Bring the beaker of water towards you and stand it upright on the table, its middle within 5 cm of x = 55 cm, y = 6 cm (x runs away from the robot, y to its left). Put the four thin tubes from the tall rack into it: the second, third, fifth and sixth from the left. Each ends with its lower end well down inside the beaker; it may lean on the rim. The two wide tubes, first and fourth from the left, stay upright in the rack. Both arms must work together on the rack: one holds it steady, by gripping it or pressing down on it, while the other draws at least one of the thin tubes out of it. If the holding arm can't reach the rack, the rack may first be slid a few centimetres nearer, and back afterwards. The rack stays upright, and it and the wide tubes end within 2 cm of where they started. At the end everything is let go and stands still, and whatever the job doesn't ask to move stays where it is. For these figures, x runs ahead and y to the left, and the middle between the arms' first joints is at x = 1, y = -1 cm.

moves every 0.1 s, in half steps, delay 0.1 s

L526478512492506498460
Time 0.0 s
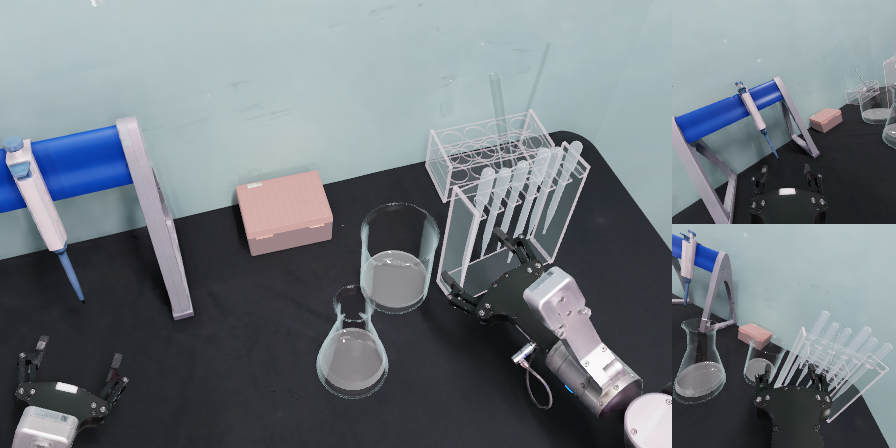C552 R537670371446508584577466553070e612647248 L430674342506511599593535490070e424644202

L552454523483512494460
L561434529485516493470
L556440526487514495489
L552458525487512495500
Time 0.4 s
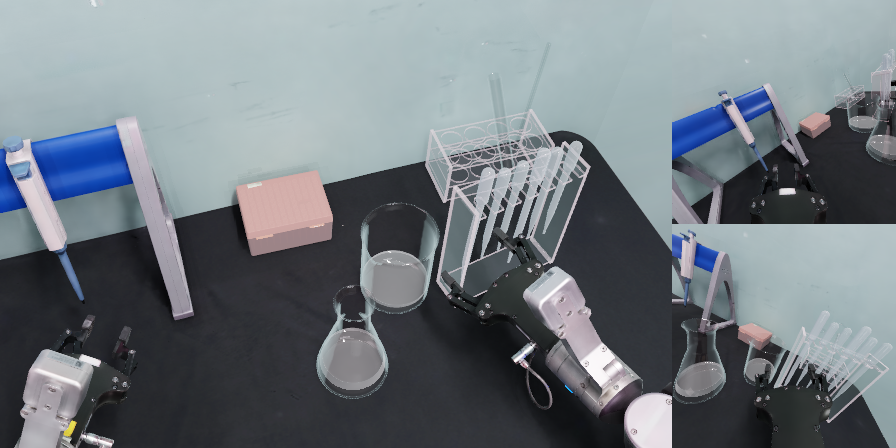C552 R537670371446508584577466553070e612647248 L439667346514522596593530479030e423643205

L554466526489512496500
L559480529487512495500
L569488531487512495500
L571490533485512493500
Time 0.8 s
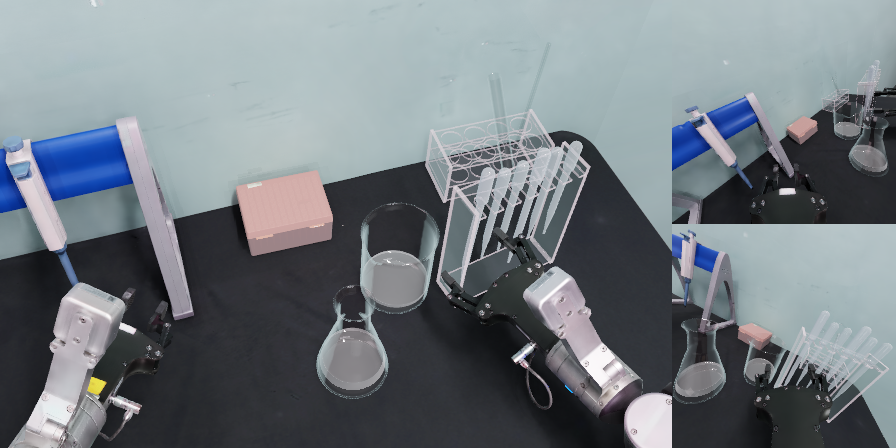C552 R537670371446508584577466553070e612647248 L451662351523532592592524469029e423641212

L548494522491510494500
L546492524491510496500
L558502526484510497500
L573492534485512495500
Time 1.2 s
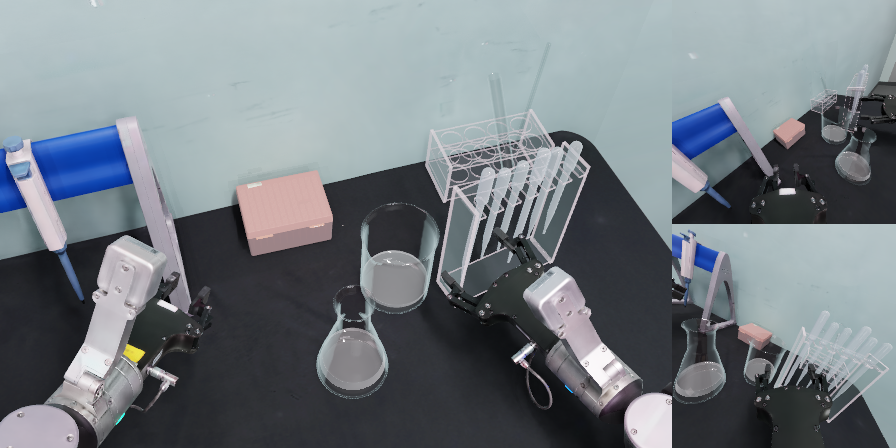C552 R537670371446508584577466553070e612647248 L463663357532541585590516459029e426640223

L550492523491510496500
L548494524491508496500
L557502528485510495500
L573496532485514493500
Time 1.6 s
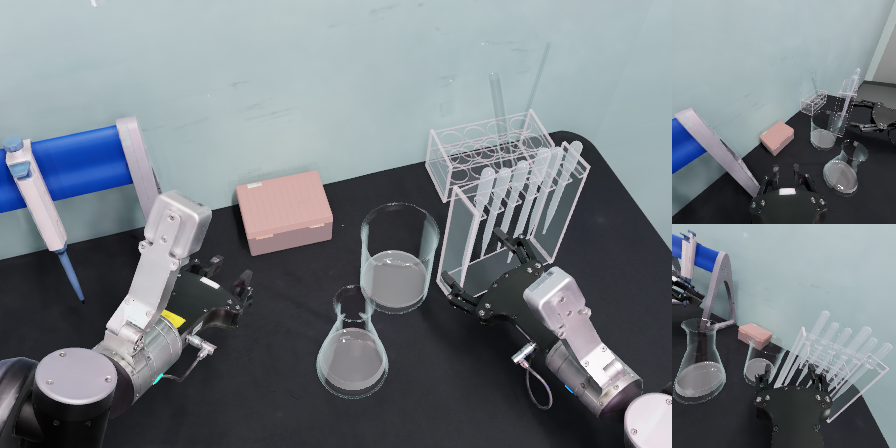C552 R537670371446508584577466553070e612647248 L475663361539548578587509451029e430638233

L546494524491508496500
L544498525493506496500
L557504530489508496500
L570502535489510496500
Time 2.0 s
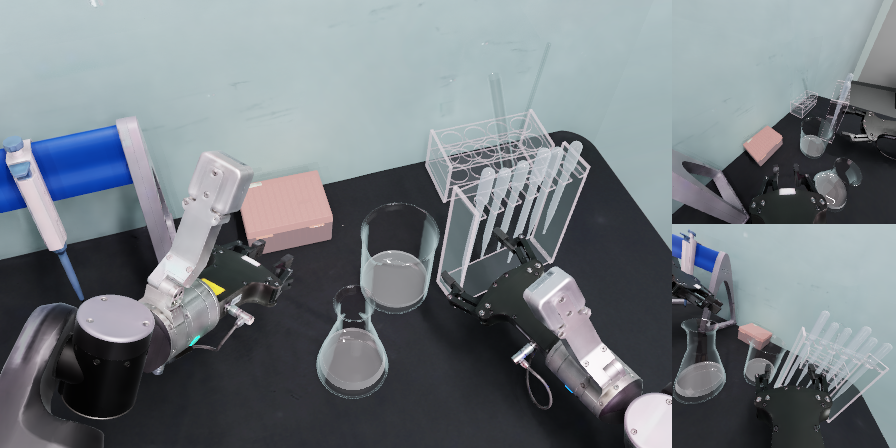C552 R537670371446508584577466553070e612647248 L485663367545553572584502446029e436635243

L548498526493506496500
L541502527
L544506532
L551506531
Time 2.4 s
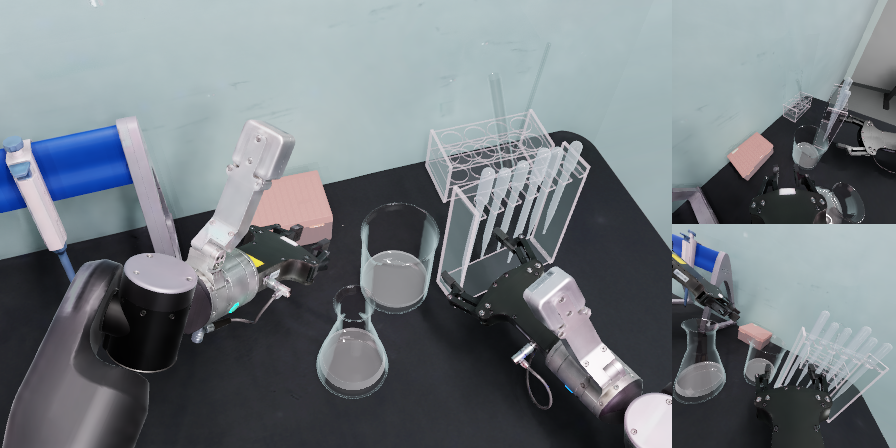C552 R537670371446508584577466553070e612647248 L495664373548554569582499443029e443631251

L540504525
L529504518
L523502515
L519502514
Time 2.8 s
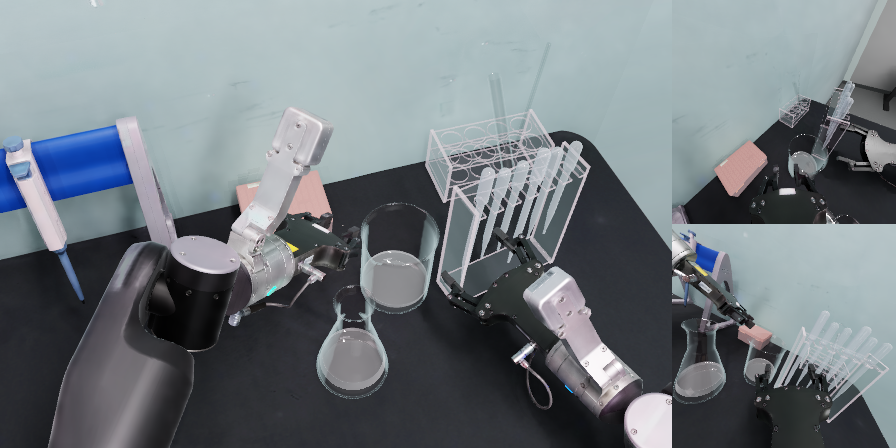C552 R537670371446508584577466553070e612647248 L501665377548554569582499443029e449628255

L516502512
L514502511
L512502511
L512502509e503484513
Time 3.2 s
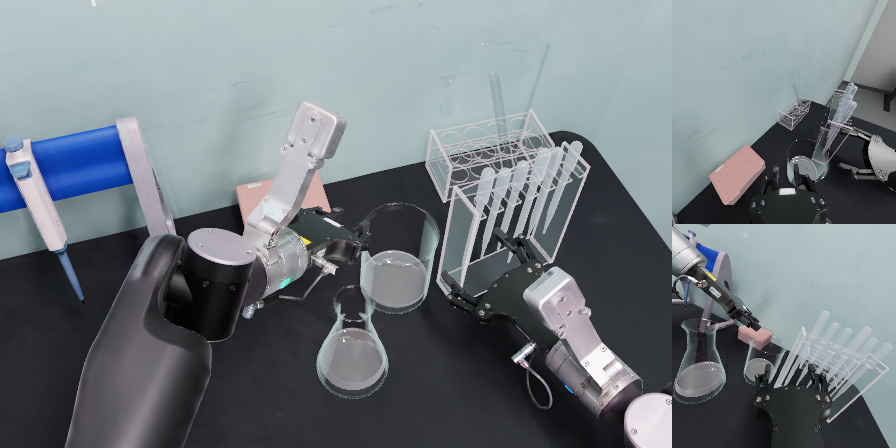C552 R537670371446508584577466553070e612647248 L504665379548554569582499443029e452626258

L514502509e501484513
L505502505
hold
hold
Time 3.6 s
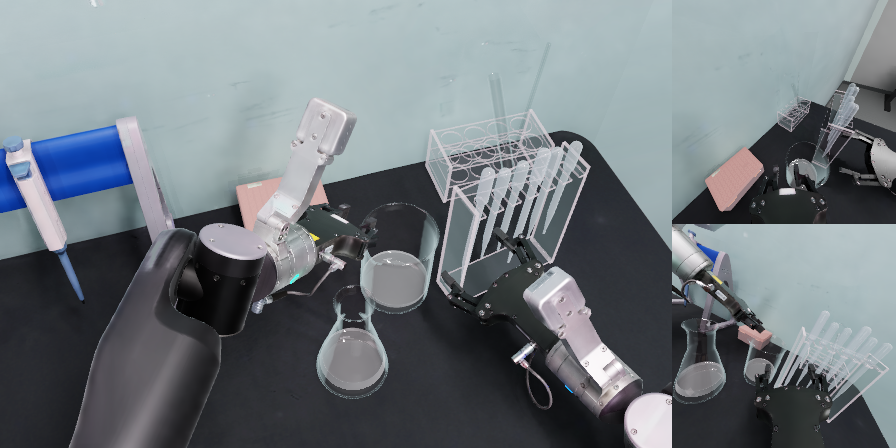C552 R537670371446508584577466553070e612647248 L505666380548554569582499443029e453624260

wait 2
L510510510
L516522520
L518528520
L514526519
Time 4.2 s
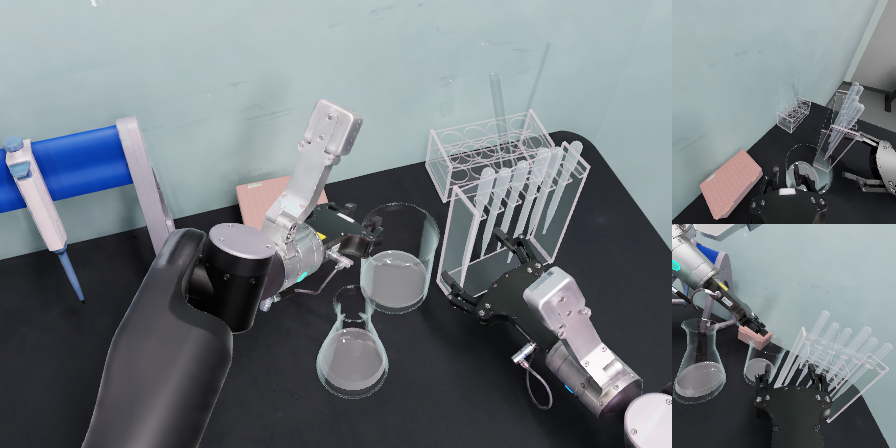C552 R537670371446508584577466553070e612647248 L508668383548554569582499443029e457622261

L511524517
L509522514
L503514507500500502471
L500504500500500502471
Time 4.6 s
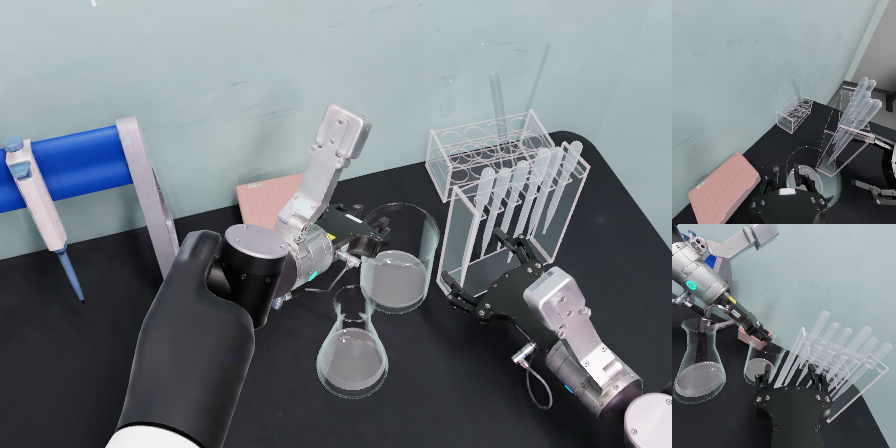C552 R537670371446508584577466553070e612647248 L510673386548554569582499443018e465617265

L498500500500500500483
L498502500500500500492
L498502502500500500492
L498502500500500500492
